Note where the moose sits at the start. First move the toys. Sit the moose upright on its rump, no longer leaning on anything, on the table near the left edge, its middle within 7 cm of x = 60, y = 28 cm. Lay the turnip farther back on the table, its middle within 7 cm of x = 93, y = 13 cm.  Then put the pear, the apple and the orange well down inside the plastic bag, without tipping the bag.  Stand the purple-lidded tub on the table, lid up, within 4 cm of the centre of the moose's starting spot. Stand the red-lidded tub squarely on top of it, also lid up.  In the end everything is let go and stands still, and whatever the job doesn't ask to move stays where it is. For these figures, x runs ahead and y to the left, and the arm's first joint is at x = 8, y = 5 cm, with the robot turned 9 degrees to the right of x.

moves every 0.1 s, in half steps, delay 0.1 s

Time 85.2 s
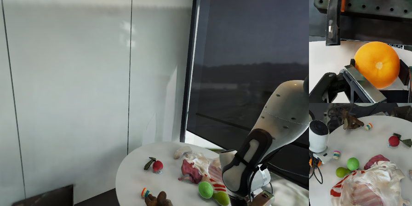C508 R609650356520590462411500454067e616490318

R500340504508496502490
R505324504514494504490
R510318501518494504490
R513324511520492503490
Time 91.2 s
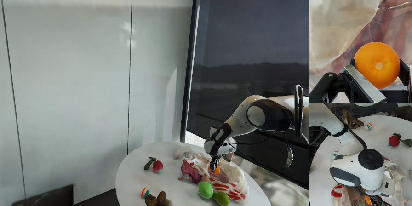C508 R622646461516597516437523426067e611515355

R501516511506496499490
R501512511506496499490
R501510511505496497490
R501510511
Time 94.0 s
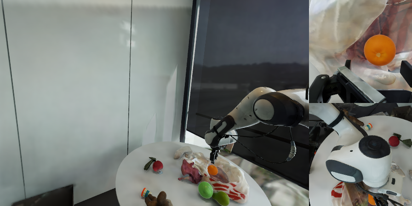C508 R621627464518596520436527428080e612507348

R419438378494528506500
R411472362494534506500
R409490356494538506500
R409496356496540505500
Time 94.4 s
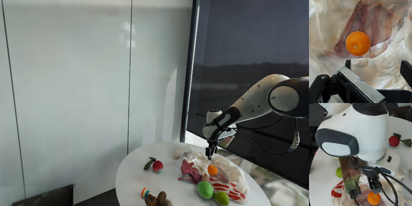C508 R608617451518597516425524438080e610499336

R413496358496540505500
R414496360496540505500
R417494361496538505500
R421510368497536504500
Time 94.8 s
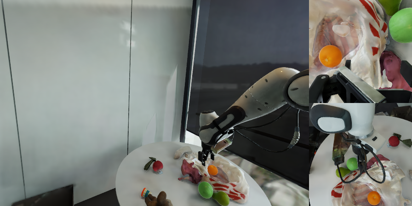C508 R593618432520597511413522455080e609494327

R424526375497532504500
R453554410498522501500
R483574443498514501500
R500558475501508502500
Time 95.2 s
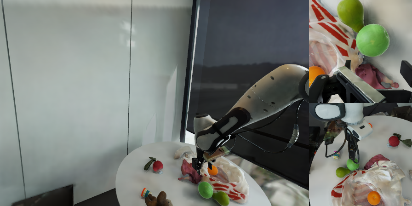C508 R582624416520598506407521470080e608492322

R503540494
R501522502
R499510503
R499504503
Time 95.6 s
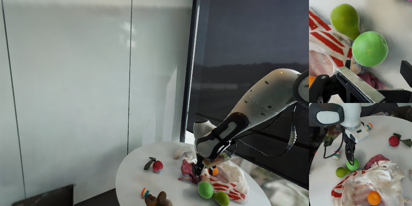C508 R583628415521598505406521472080e607493324

R498504501
R499504498
R496502497
hold
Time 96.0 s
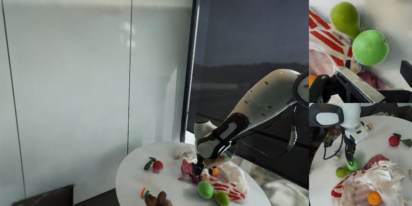C508 R583629415520598506406521472080e607493324

hold
hold
hold
hold
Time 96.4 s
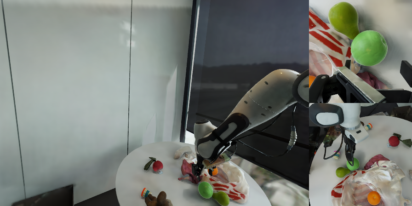C508 R583629415519598506406521472080e607493324

R509526504500498500508
R517550506500498500508
R523572508497498499506
R521578509
R515572510
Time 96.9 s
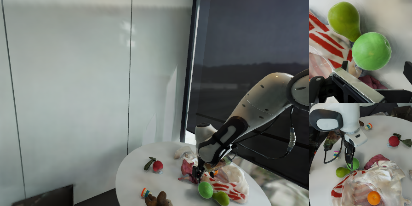C508 R585635415519598507406520472088e606495327

R508560510
R502538508
R500528509
R499524510
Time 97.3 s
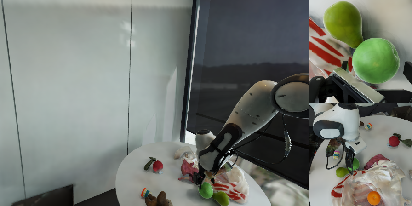C508 R587643415520598506406521472088e602498332

R499522510
R499524510
R499524510
R499524510
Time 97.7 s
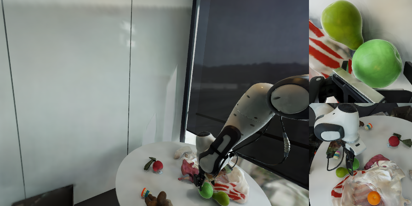C508 R588646415520598506407521472088e601499333

R499524510
R499518510
R497512511
R495508512
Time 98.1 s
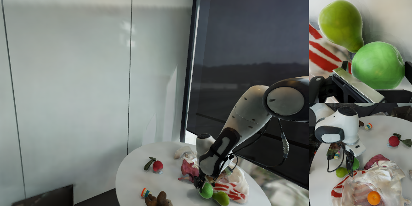C508 R588649415520598506407521471088e601500335

R494504510
R494504510
R494504510
R496504509
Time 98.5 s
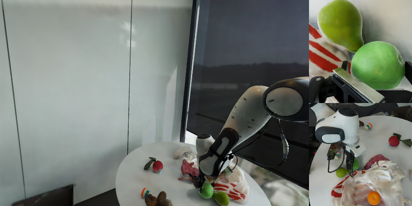C508 R588649416520598506407521471088e600501335

R498504505
hold
hold
hold
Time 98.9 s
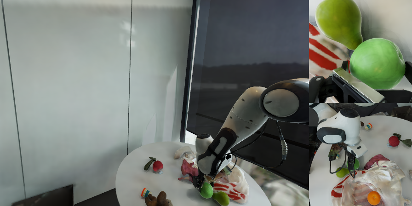C508 R588650417519598506407520471088e600502336

hold
hold
hold
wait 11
R500496500502500499460
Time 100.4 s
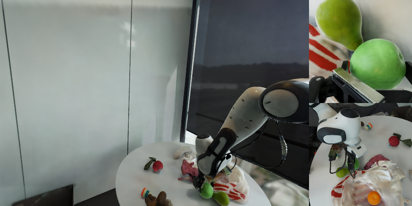C508 R588650417520598505407520471088e600502336

R500496500502500499460
R499498498500500500460
R501500497500500500460
R501502497500500500460
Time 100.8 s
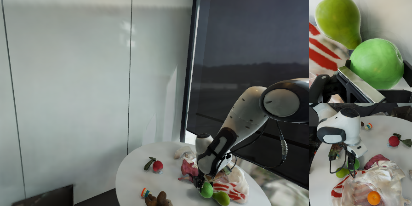C508 R588649417519598506406520471080e600501336

R501500497500500500460
R501462497
R501422497
R499378498
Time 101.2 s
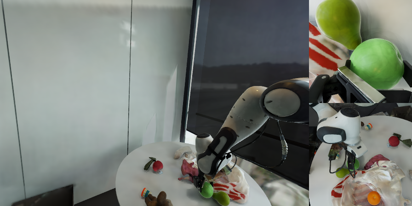C508 R588647417520598505406520471080e602500333

R500346500
R504330498501496497490
R505328497500494496490
R506332499497494495490
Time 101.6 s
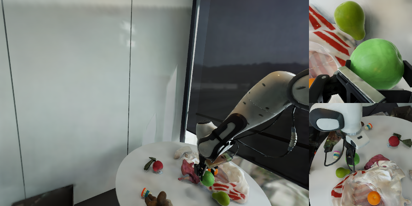C508 R587624416520598504406520472080e609493323

R507336501497494495490
R517344514496494493490
R525348525498492492490
R542386543498492492490
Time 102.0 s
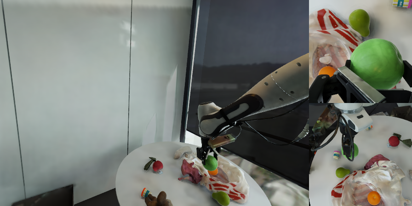C508 R588599416521598501407520469080e617488314

R558422560498494492490
R571452571498494492490
R557478562498496492490
R556494569498496492490
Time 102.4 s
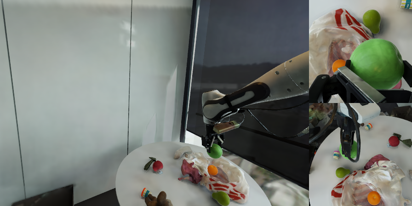C508 R597588421522598500408521467080e620487312

R558504576498496492490
R567508584497494490490
R554510573498496492490
R555516575496496493490
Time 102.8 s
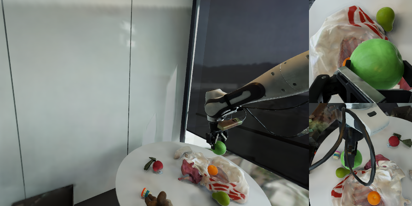C508 R606587429524597500409523466080e618489317

R554520578497496495490
R561526583495496496490
R548524572
R537546564497498495490
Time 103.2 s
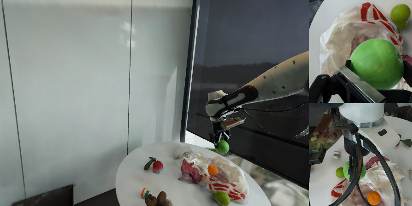C508 R615589436526597498410524464080e616491323

R527568558497496495490
R525588557498496496490
R518574554
R513582548501496497490
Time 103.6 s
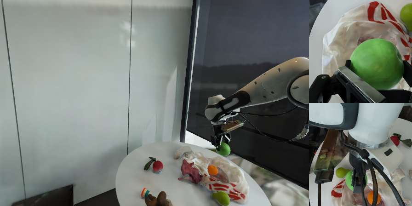C508 R619596439528596495410524463080e614494328

R506588540
R501598536502496499490
R499586532
R502592529
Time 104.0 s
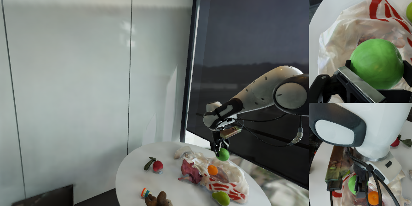C508 R620608441530595494411525462080e611498335

R500598525503496501490
R499606523
R498590522503496501490
R497594520
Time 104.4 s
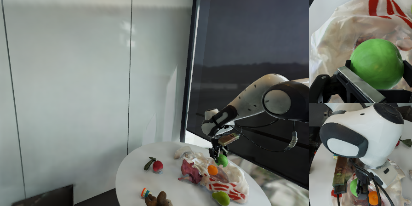C508 R620618442531595493412526461080e608501339

R497596520e495538546
R497596520e498538547
R499592519
R501568518
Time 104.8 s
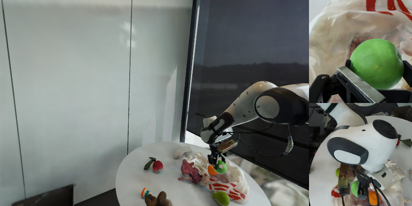C508 R620631442530595492412525459080e607506345

R498558517
R495552516
R495550516
R495550516
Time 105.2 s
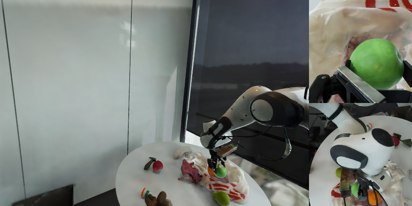C508 R620636443531595493413525459080e606508347

R497548515
R497546515505502502490
R495544516505502502490
R495542516505502502490
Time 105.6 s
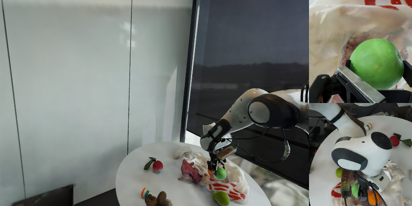C508 R621640442531595493413525458080e605510349

R495540516505504502490
R495534516505504502490
R494528519506504503490
R494524519508504502490
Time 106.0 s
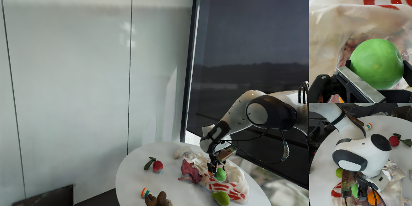C508 R621642442532595492413525458080e605511350

R494522522508504502490
R494522519506504503490
R494522519506502503490
R497520515
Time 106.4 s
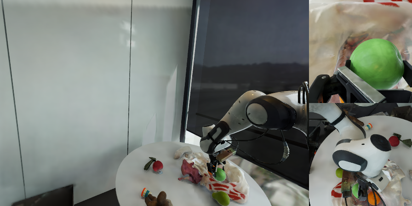C508 R620643443531595494413525459080e605511350

R498516513
R498508508
R497502504
hold
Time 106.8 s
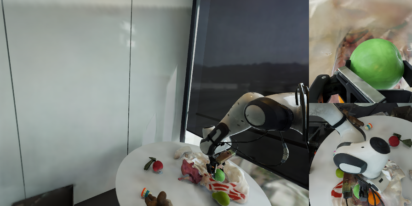C508 R620646444530595495412526460080e605513352

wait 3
R501498497
R501498497
R501498497
R501498497
R501498497
R501498497
R501498497
R501498497
R501498497
hold
R501498497
R501498497499500498514
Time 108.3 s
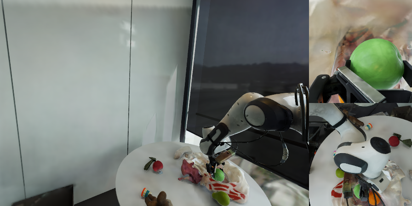C508 R620646445530595495412526460080e605513352

R501498497499500498509
R501498497499500498509
R501498497
R501458497
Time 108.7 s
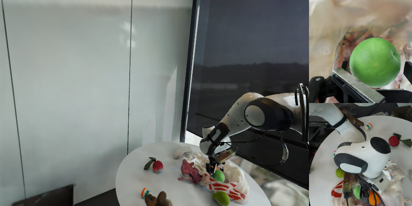C508 R620646445530595495412526460088e605512351

R501418497
R501372497
R503340496500500500500
R502328492501498502500
